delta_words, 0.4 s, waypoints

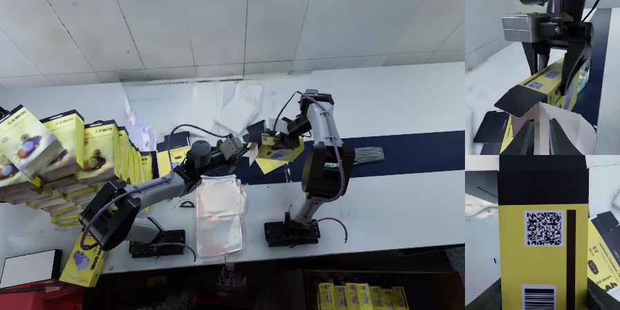R 151 778 454, -56 83 -1, 0 2 100, 44. L 40 730 404, 86 16 48, 47 7 -88, 11. Camera 968, -1 89 46, 100 1 0

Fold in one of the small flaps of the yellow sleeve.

R close 10 L right 27 up 12 away 45 tipnear 3 cw 9 tipleft 1 close 1
